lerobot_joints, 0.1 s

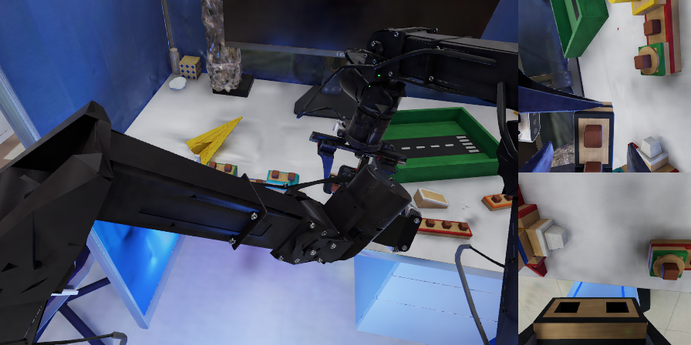R joints 15 117 103 -79 -12 26, 352 -160 105, -16 18 -97, -19 -97 -15, 63. L joints -66 121 81 6 -39 70, 311 -162 119, 81 -36 -47, -42 21 -88, 52. Camera -57 8 536, 71 -2 -71, 0 -100 3
{"right_j1.pos": 14.8, "right_j2.pos": 117.4, "right_j3.pos": 102.8, "right_j4.pos": -79.0, "right_j5.pos": -11.7, "right_j6.pos": 25.8, "right_grip.pos": 72, "left_j1.pos": -66.3, "left_j2.pos": 121.4, "left_j3.pos": 81.4, "left_j4.pos": 5.6, "left_j5.pos": -39.5, "left_j6.pos": 70.4, "left_grip.pos": 59}

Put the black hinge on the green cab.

{"right_j1.pos": 14.6, "right_j2.pos": 117.0, "right_j3.pos": 102.6, "right_j4.pos": -79.5, "right_j5.pos": -11.6, "right_j6.pos": 25.8, "right_grip.pos": 26, "left_j1.pos": -66.3, "left_j2.pos": 121.4, "left_j3.pos": 81.4, "left_j4.pos": 5.6, "left_j5.pos": -39.5, "left_j6.pos": 70.4, "left_grip.pos": 60}
